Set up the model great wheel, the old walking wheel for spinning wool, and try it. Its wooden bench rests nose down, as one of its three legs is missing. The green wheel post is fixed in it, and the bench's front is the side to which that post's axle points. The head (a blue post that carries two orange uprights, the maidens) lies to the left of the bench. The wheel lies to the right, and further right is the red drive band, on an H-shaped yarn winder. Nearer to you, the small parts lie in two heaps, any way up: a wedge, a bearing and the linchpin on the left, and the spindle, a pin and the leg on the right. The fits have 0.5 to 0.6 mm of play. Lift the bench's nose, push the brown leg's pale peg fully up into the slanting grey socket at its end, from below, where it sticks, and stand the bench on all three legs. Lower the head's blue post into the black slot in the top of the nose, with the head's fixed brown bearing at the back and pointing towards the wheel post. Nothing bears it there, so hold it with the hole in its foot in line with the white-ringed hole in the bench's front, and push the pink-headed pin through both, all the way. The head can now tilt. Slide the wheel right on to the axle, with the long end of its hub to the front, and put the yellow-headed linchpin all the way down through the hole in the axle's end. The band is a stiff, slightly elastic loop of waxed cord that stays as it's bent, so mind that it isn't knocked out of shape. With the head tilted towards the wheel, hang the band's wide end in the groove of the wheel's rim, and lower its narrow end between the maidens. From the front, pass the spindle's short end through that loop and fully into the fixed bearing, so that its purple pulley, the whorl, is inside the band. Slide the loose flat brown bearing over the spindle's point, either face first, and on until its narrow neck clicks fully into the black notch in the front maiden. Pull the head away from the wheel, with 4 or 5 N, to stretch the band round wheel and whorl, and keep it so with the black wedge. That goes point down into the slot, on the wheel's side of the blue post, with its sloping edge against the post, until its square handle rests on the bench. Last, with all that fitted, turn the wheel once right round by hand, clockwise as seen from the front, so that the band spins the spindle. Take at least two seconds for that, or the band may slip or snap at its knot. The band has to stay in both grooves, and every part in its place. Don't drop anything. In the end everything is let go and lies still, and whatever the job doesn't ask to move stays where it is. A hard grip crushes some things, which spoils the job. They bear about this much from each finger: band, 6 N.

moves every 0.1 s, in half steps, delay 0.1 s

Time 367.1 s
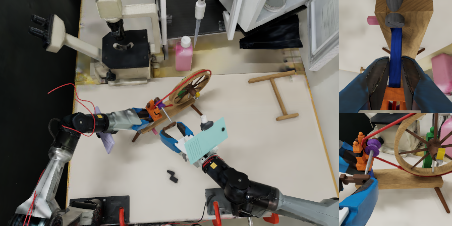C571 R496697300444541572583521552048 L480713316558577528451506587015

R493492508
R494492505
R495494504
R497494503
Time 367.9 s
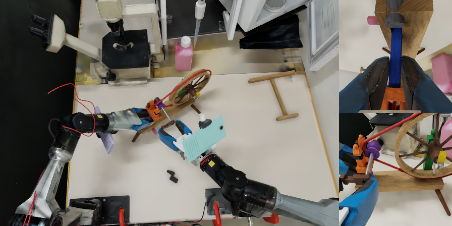C571 R495696301445542572583521552048 L480713316558577528451506587015

hold
hold
hold
R493498508
R487494518501502502490
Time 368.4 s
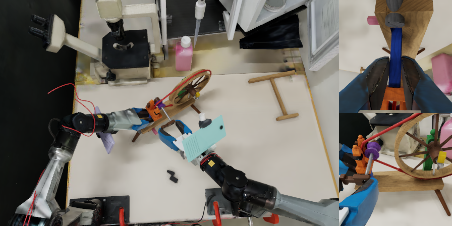C571 R495696301445542572583521552048 L480713316558577528451506587015

R484494525
R484494525
R489494519
R488496514
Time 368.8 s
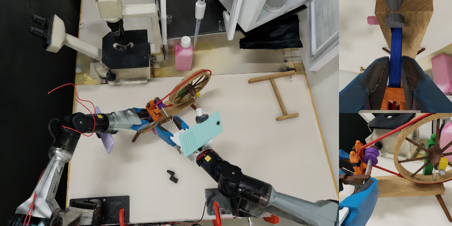C571 R493696305445541573584521551048 L480713316558577528451506587015

R490496513
R492496512
R492496512
R490496513
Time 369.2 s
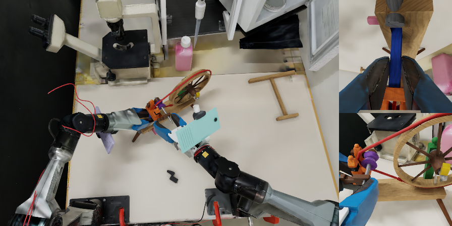C571 R491696307445541573584521551048 L480713316558577528451506587015

R490496513
R493496508
R497496503
hold
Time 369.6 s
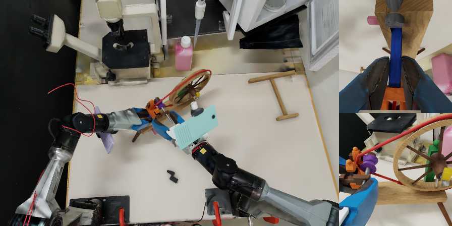C571 R490696309445541573584521551048 L480713316558577528451506587015

hold
R500496500498498501490
R500494503498494501490
R498494501
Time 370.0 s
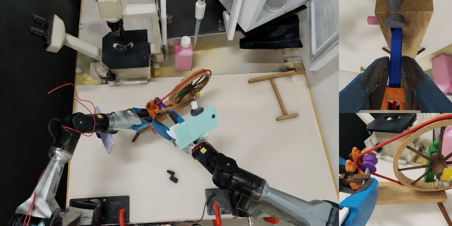C571 R490696309445542573583521551048 L480713316558577528451506587015

R499494498
R499496498
R500496500
R500496500
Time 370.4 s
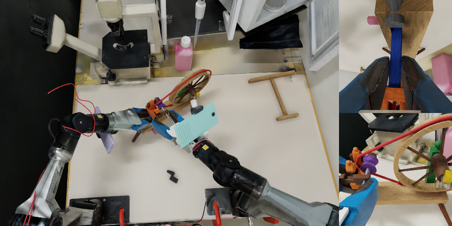C571 R489696310444542571582521553048 L480713316558577528451506587015

R502496499
R500496497
hold
hold
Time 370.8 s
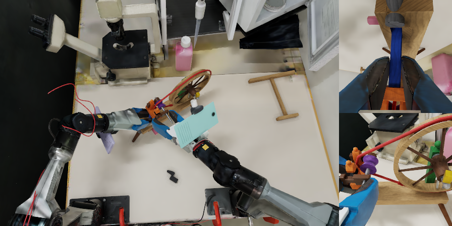C571 R489695310443542571582522553048 L480713316558577528451506587015

R500496500
R498494501501500502490
R498494501
R498496501
R498496501
R498496501
R501496502
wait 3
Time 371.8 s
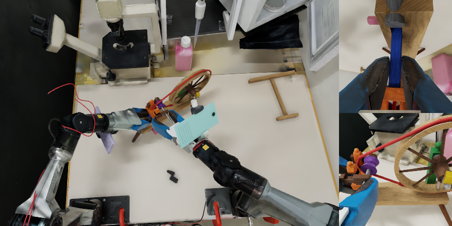C571 R489695310443542571582522553048 L480713316558577528451506587015

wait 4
R497500503
R495500507
R492500509502500499490
R489500512
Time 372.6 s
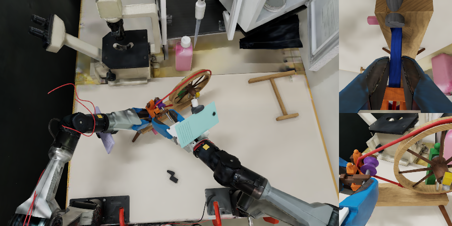C571 R489694310443541571582522553048 L480713316558577528451506587015

R492504509
R492502506
R495500504
R495500504
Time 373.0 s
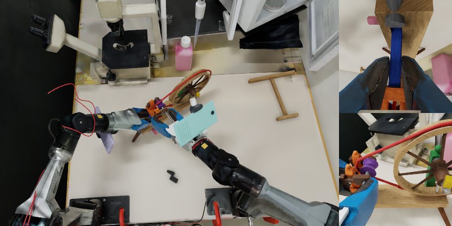C571 R489695311443541571582521553048 L480713316558577528451506587015

R495500504
R495500504
R497500503
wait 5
R495500504
R493498508
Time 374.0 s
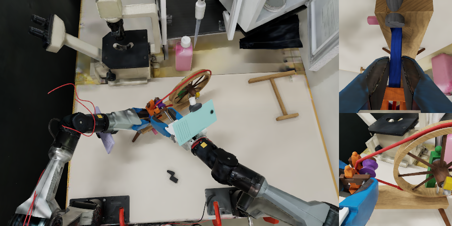C571 R488695312443541571582521553048 L480713316558577528451506587015

R490498510498502501490
R490498510
R493498508
R495498504
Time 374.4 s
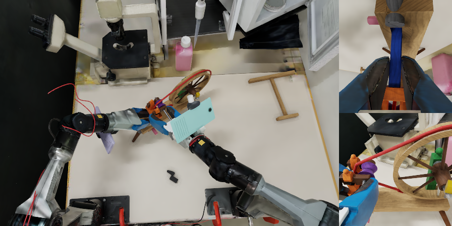C571 R487695313444542572583521552048 L480713316558577528451506587015

R497498503
R497498503
R497498503
R497498503
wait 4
R499500498
R499500498500500500514
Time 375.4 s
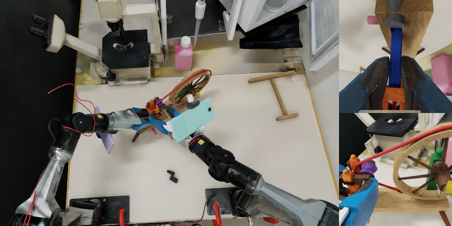C571 R487695314444542572583521552048 L479713316558577528450506587015

R499500498500500500514
R499500498500500500511
R503504497
R506508498
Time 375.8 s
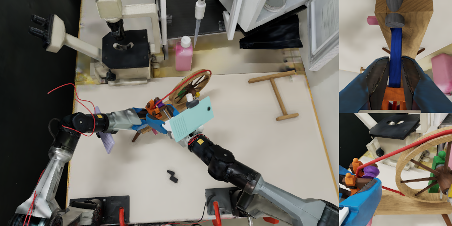C571 R486693314443541572582522553061 L480713316558577528451506587015

R506508498
R506508498
R506508498
R506508498
R504506499
R504506499
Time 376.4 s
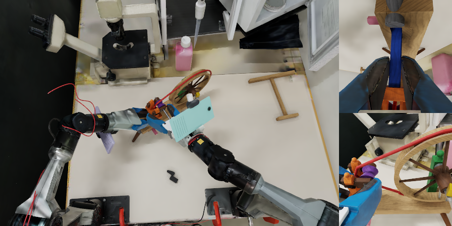C571 R486694314444541572583522552061 L480713316558577528451506587015

R502504499
hold
hold
hold
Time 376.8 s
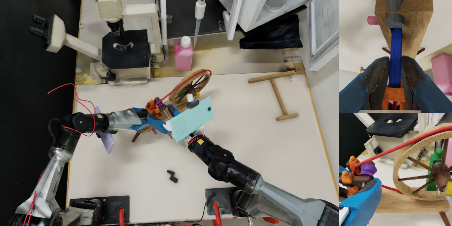C571 R487695314444542572583521552061 L480713316558577528451506587015

R515500478
R529500456
R541502442
R545502441
R545502441
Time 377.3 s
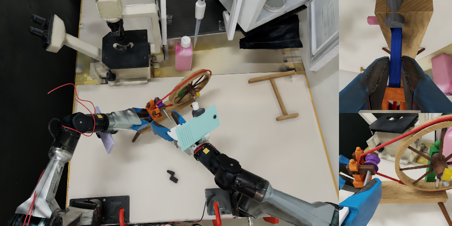C571 R491695307444541572582521553061 L480713316558577528451506587015

R545504441499502498500
R529528431496492488494
R514554422494484479494
R503584408491474466486 L499498498502498496490
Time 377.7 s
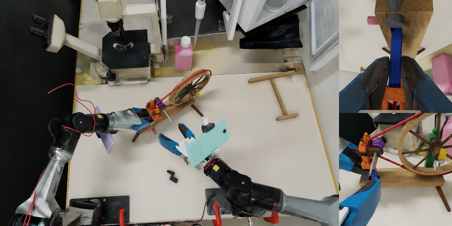C571 R496696295443543570581520555057 L480713316558577528451506587015

R498604399489468458489 L497498497505498493490
R507612394487466452485 L495498494505500491490
R515618393487466449489 L492498493507500489490
R527620393487468446494 L492496493508500488490
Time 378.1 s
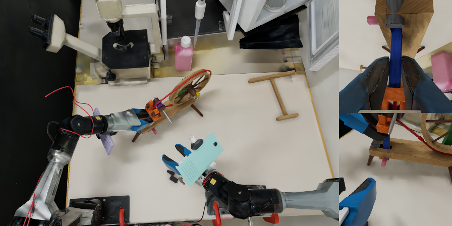C571 R496710279441558556573508568038 L479713316560574530451505587015

R536620392488468443500 L491496495508500488490
R545614390488470440500 L492498493508500488490
R549610389488470440500 L492498493507500489490
R538572426492482458500 L492498493507500489490
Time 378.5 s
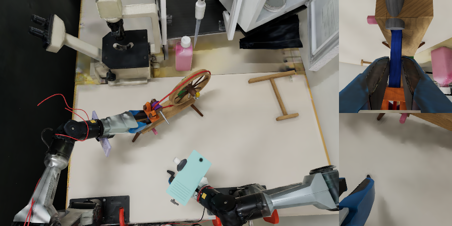C571 R500726263451576543561494579035 L478713315564570532451505587015

R520534461495490478500 L492498493507500489490
R506508485497496493500 L491498492507500489490
R502500496 L491498492508500488490
L491498492508502488490
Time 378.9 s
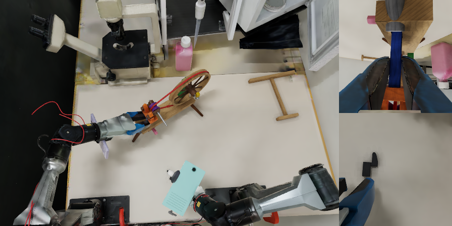C571 R505735254462585537552487584035 L477713314568564535451504587015

L492498491507502489490
L492498491507502489490
L492498491507502489490
L492498491508502488490
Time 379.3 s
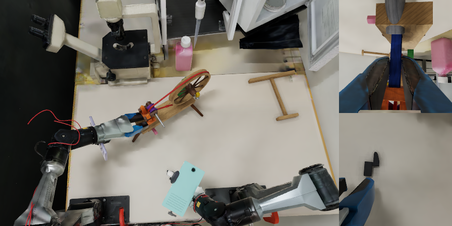C571 R505735253462585536551487585035 L476713314572558538452503587016

L491498489508502488490
L491498489507502489490
L490498488507502489490
L493498488505502493490
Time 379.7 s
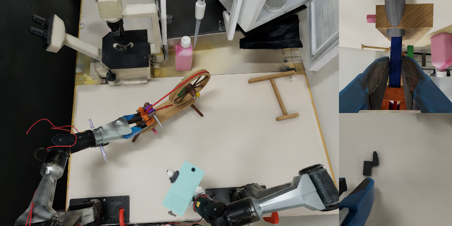C571 R505735253463586536552487585035 L475712313575552541451502587016

L494498489
L495498491
L495498491
L495498491
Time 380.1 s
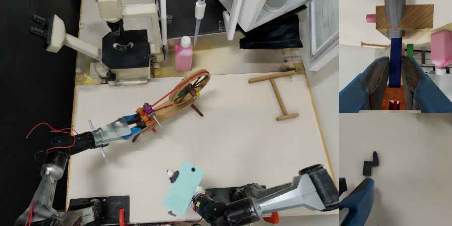C571 R505735253463586536552487585035 L475712313576550542451502587016

L497498490
L498498491
L498500494
L499500496
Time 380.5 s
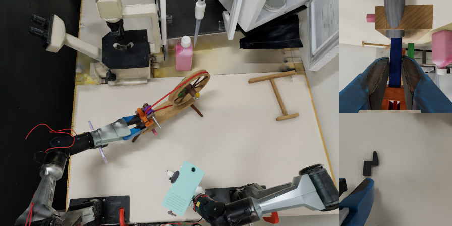C571 R505735253463586536552487585035 L475712312577549541452502588016

hold
hold
hold
R488518510503502500500
R479532519
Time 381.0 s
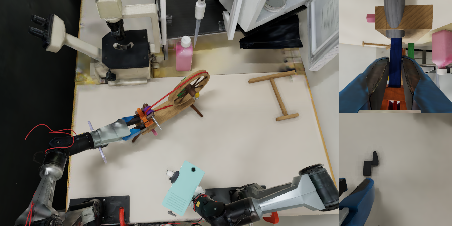C571 R505736254463586536552486585035 L475712312577549541452502588016

R477536519
R477534519
R480530516
R483528514501500504500
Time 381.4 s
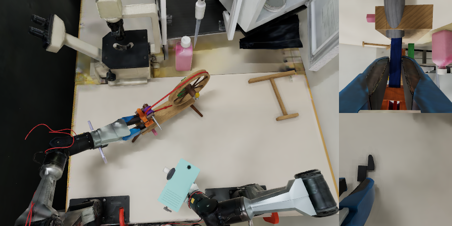C571 R502741257465586537553485584035 L475712312577549541452502588016

R485524510
R489518506
R491516505
R492516506
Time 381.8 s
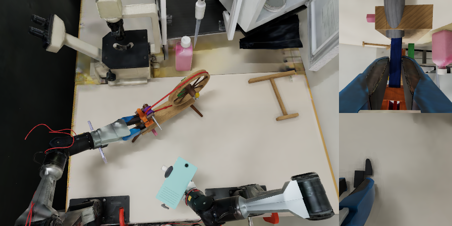C571 R500744258464585538554486583035 L475712312577549541452503588016

R492518506
R492520506
R495514504
R498510501
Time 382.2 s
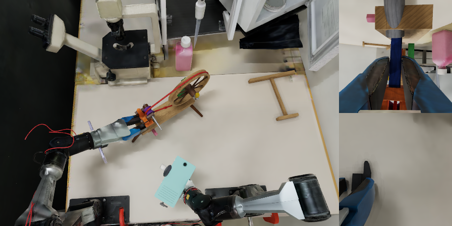C571 R499746260464585538554486583035 L475712312577549541452503588016

R500506500
R500506500
R500506500
R502506499
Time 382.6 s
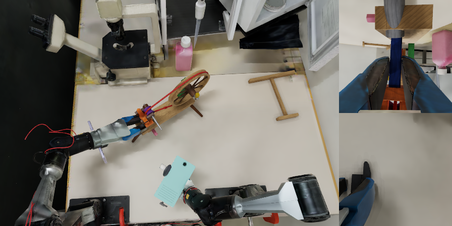C571 R499746260464585538554486583035 L475712312577549541452503588016

R502504499
hold
hold
R499500498500498500465
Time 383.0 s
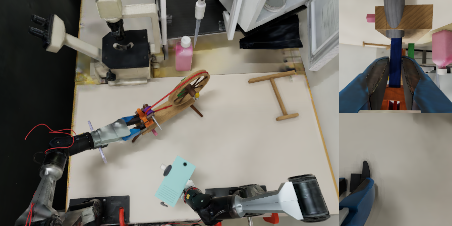C571 R499747260463585538553486583035 L475712312577549541452502588016

R499500498500500500465
R500500500500500500481
R500500500500500500485
R500500500500500500485
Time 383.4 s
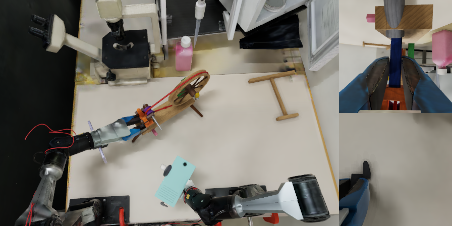C571 R499747260463585538553486583015 L475712312577549541452502588016

R500500500500500500485
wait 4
R502476499498506504490
R502452499495512507490
R506440498485538522490
R510440497473562537490
R512450498462580548490
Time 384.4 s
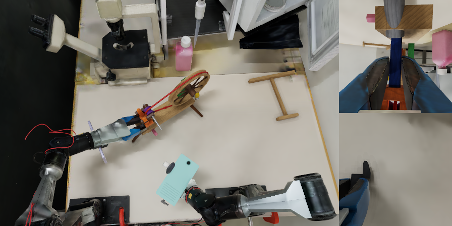C571 R499741260461584539563493577015 L475712312577549541452502588016

R512458503457586552490
R507468512453584553490
R501472520453582556490
R490474529452578559490
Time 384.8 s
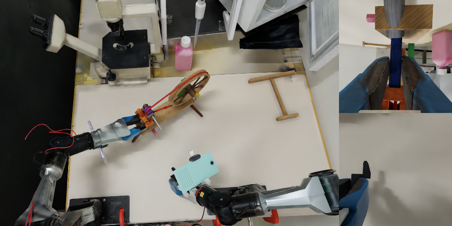C571 R501735260456580540588529538015 L475712312577549541452502588016

R477472532452576562490
R469468538450574566490
R464464542448572567490
R461460547447570568490
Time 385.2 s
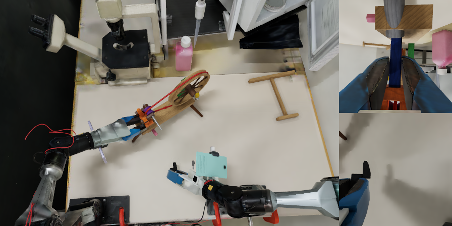C571 R498733266448575541579561488015 L475712312577549541452502588016

R459456551445568569490
R460450555444566571490
R462446558442562572490
R469446561439560572490
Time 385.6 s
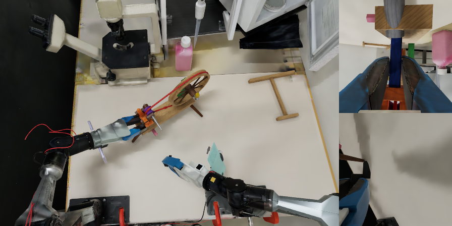C571 R493728275439566544538573443015 L475712312577549541452502588016

R472448561438558570490
R478450566434556568490
R484452569430556569490
R491452572431552568490
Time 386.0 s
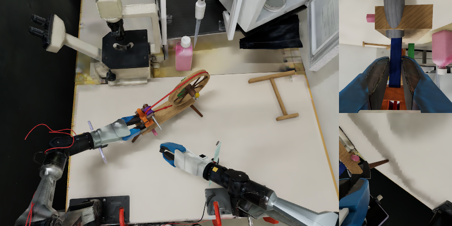C571 R490721286432557546489554417015 L475712312577549541452502588016

R496464549450534550490
R498464548449532548490
R502462557443534553490
R510456577432544565490
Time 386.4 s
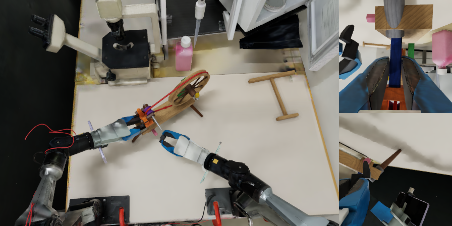C571 R490718296428552546457518412015 L475712312577549541452502588016

R505458555453530548490
R497466528478514527490
R493474511496504511490
R493480508502500506490
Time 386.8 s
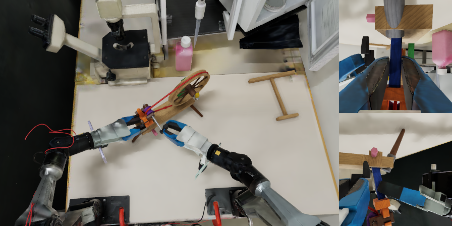C571 R492715303425548546442484420015 L475712312577549541452502588016

R495480507
R495480507
R495482507
R497486505
